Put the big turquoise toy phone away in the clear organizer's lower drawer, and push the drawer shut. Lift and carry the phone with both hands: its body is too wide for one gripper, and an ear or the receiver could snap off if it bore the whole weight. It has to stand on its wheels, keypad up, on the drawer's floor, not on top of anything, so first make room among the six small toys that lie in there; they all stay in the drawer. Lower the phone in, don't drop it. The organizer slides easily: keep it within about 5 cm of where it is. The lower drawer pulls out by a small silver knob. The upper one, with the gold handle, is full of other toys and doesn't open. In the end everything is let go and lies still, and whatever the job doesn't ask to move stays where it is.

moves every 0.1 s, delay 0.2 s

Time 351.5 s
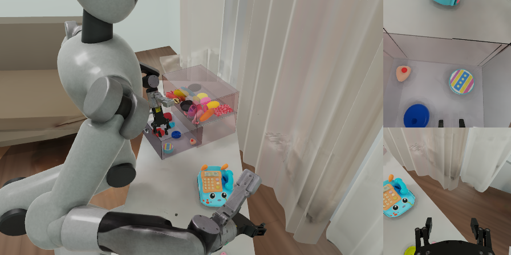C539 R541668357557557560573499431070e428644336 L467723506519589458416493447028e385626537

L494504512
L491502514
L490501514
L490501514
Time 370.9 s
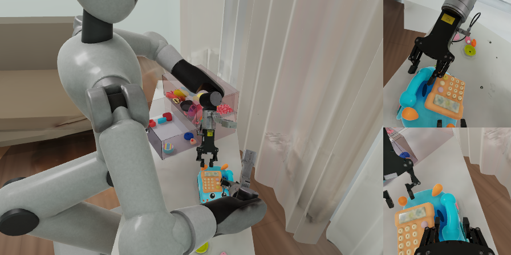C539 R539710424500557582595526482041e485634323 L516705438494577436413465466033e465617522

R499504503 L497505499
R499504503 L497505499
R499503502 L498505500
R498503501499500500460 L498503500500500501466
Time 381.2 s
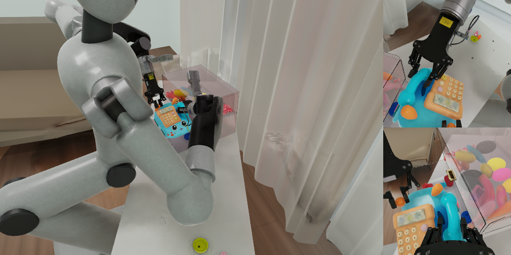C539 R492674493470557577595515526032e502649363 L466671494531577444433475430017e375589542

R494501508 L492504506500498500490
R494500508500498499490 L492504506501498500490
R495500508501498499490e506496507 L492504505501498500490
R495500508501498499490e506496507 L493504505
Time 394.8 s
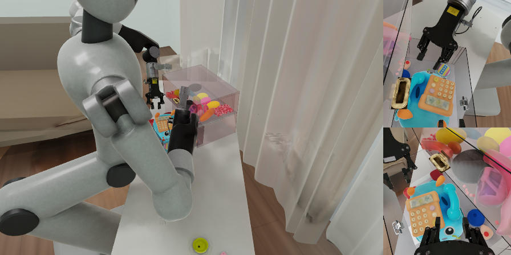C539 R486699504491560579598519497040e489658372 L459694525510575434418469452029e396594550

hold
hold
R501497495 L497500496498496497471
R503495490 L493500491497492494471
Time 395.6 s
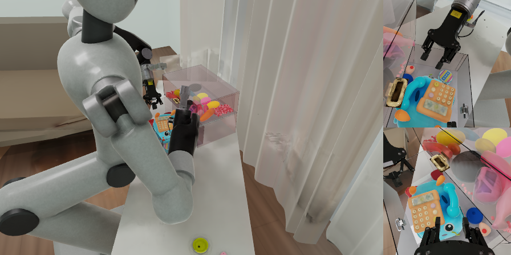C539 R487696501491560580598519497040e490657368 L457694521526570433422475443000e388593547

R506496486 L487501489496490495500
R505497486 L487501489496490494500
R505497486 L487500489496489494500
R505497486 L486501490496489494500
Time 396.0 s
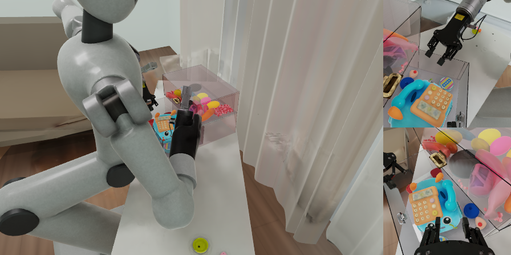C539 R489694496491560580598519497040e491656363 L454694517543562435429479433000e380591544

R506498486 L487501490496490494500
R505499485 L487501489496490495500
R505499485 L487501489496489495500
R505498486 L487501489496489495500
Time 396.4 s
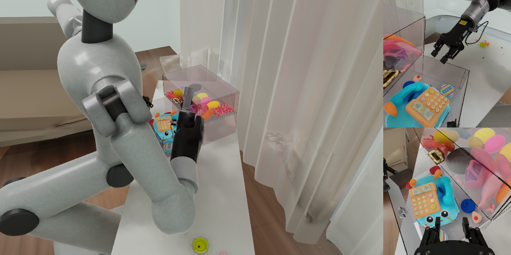C539 R490692491491560580598519497040e491655359 L450693513559554440438482424000e377589543

R506498486 L487501488496490495500
R506498486 L487502488496490494500e513503507
R506498486 L488504487496488495500e518508510
R505498486 L486508486496487496500
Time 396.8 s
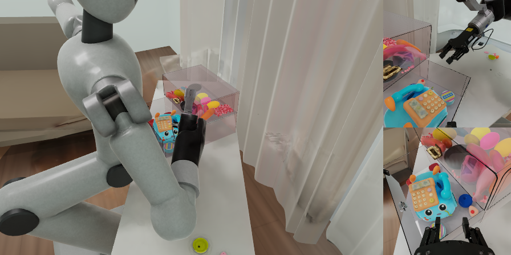C539 R492691486491560580598519497040e492653353 L447692509574543448450485415000e378590543

R505498485 L489510486496485497500
R505498485 L492512487497483499500
R506498486 L496513488498483500500
R505498486 L498514488497483501500
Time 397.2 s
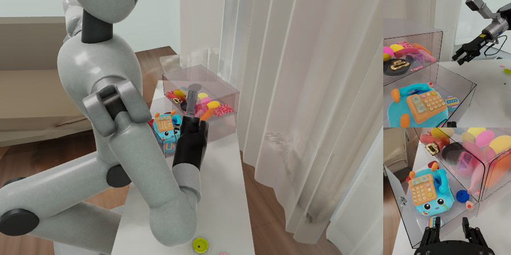C539 R494690480491560580598519497040e492650348 L445695506587536467471485406000e386597546

R505498486 L500514489498484501500
R505499485 L501514490499484501500e500529493
R504500491 L503514492499484501500e496528491
R502501496 L502513493499484501500
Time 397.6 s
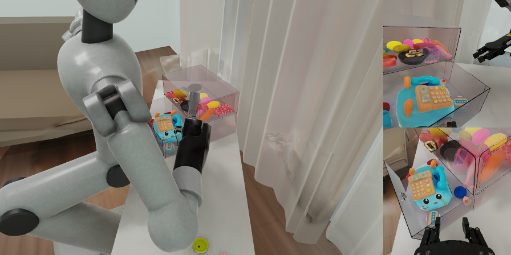C539 R496688475491560580598519497040e493648344 L447701504593536490496484401000e391608546

L506509496499489500500
L510505499500494500500
L512503505502497500500
L513500506
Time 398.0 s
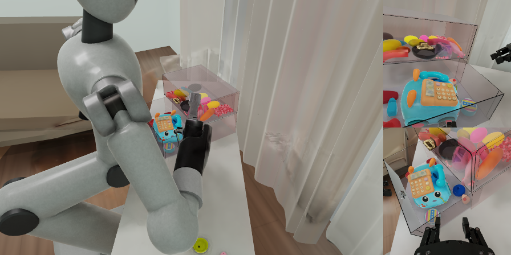C539 R496689475491560580598519497040e493647343 L449705503593537506513484402000e391617543

L514499507502500499500
L513499508e497498500
L513499509502500499500e496498500
L512499510
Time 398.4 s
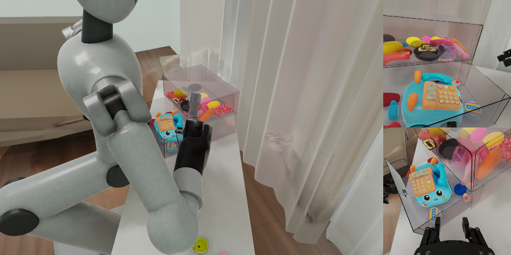C539 R496689474491560580598519497040e493647342 L454705505593536507514485402000e392617544

L512500509502499499500
L513499510503499499500
L514499509
L514499509502500499500
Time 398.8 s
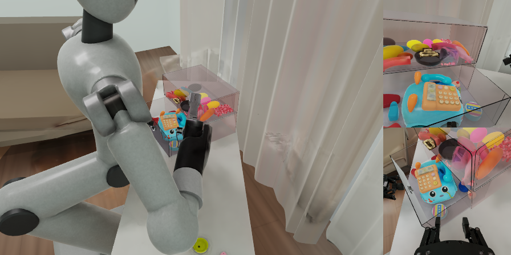C539 R496689474491560580598519497040e493647342 L459705508593536509515487402000e392616544

L514498509
L514499510503500499500
L515499510503499499500
L514499510
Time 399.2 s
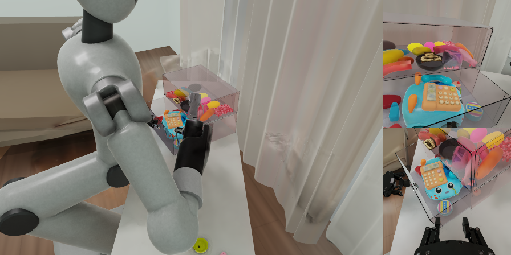C539 R496689474491560580598519497040e493647342 L464705511593535510514489402000e393616544

L514499509502500499500e497501499
L514499509503500499500e497501498
L512500511503499499500
L511501510
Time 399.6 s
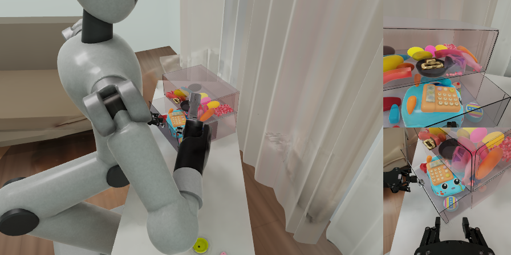C539 R496689474491560579598519497040e493647342 L470705514593534511515491402000e394616544

L513500509502500499500
L514499509503500499500
L514499510
L515499510502499499500
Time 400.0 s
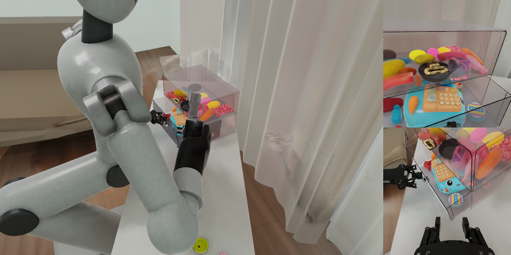C539 R496689474491560579598519497040e493647342 L474705517594533513516494401000e394617544

L515499510503499499500
L514499509
L514499509502500499500
L514499509
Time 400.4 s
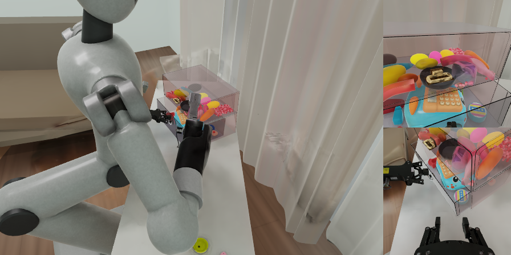C539 R496689474491560579598519497040e493647342 L479705520594532514516496401000e396618545

L514499509502500499500
L514499509503500499500
L514499509503499499500
L513499508
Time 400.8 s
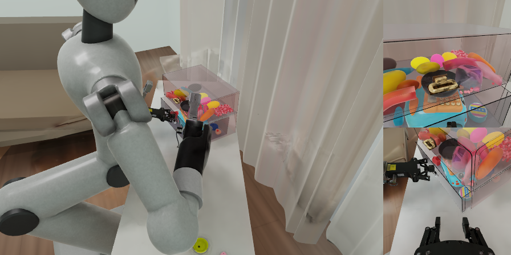C539 R496689474491560579598519497040e493647342 L484705523594531515516498401000e398618545

L509499506
L505499504
L502499503e496502498
L502499502e496502498
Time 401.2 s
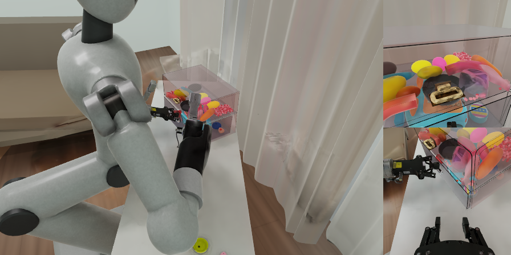C539 R496689474491560579598519497040e493647342 L487705524594530516517499401000e399619545

L499500503
L496499500
L493497498
L493497496
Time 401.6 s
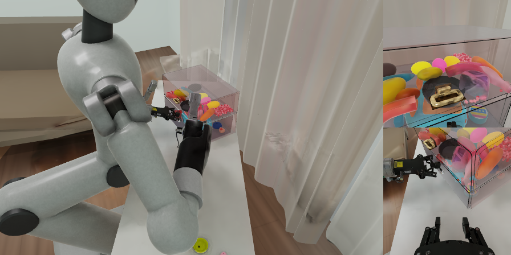C539 R496689474491560579598519497040e493647342 L488705525594530516517500402000e398619544

L493498497500500500536
L493497497500500500536
L493498497500500500528
L494498497500500500509
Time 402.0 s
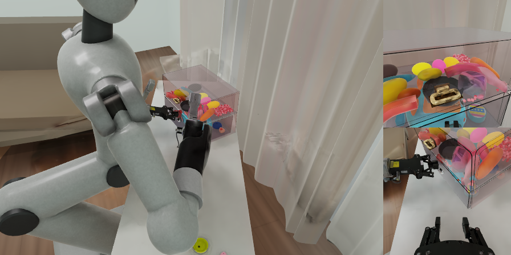C539 R496689474491560579598519497040e493647342 L485703523594529516517499402027e397618545

L494498497
L495498498
L495499498
L496499498
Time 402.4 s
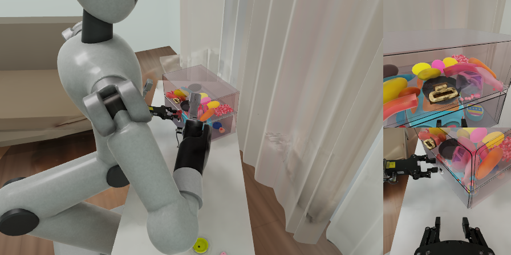C539 R496689474491560579598519497040e493647342 L484702522594529517517499402036e396617545

L496499498
L496498498
L495499498
L495499498
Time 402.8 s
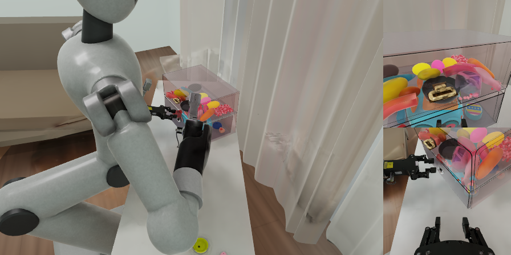C539 R496689474491560579598519497040e493647342 L483701522594529517517499402036e395617545

L495499498
L496498498
L496498498
L496499498
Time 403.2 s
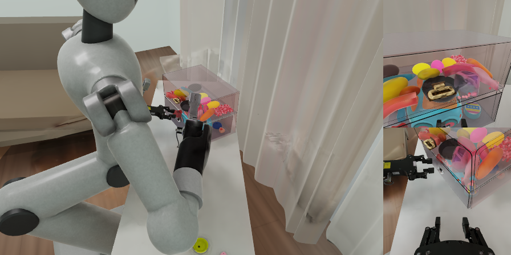C539 R496689474491560579598519497040e493647342 L481701521594529517518499402036e394616545

L496500499
L497500499
hold
hold
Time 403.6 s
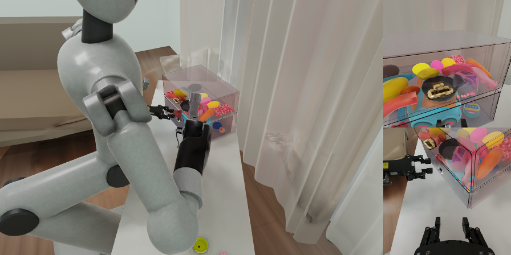C539 R496689474491560579598519497040e493647342 L480700521594529517518499402036e394616545

hold
hold
hold
hold
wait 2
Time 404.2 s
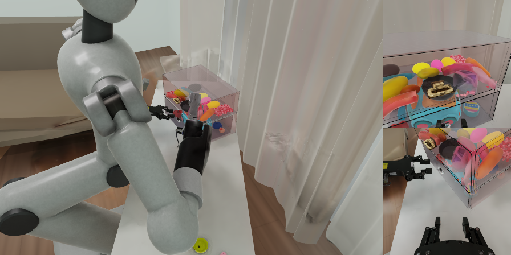C539 R496689474491560579598519497040e493647342 L480700520594530516517499402036e394616545

hold
hold
hold
hold
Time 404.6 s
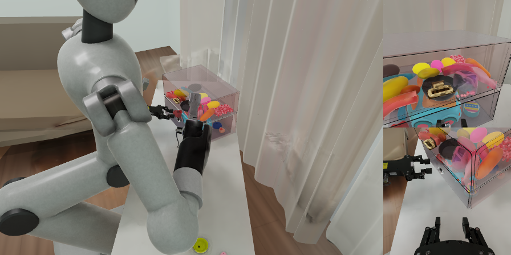C539 R496689474491560579598519497040e493647342 L480700521594529517517499402036e394615545

hold
hold
hold
hold
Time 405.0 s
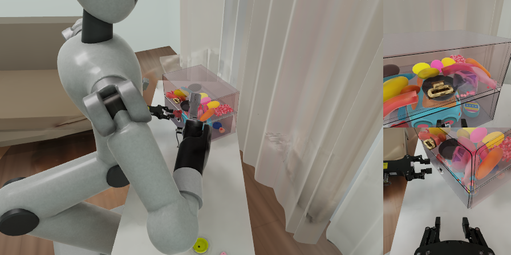C539 R496689474491560579598519497040e493647342 L480700521594529517517499402036e394615545

hold
hold
hold
hold
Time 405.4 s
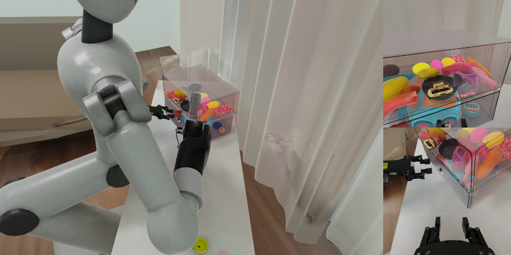C539 R496689474491560579598519497040e493647342 L480700520594529516517499402036e394615545

done
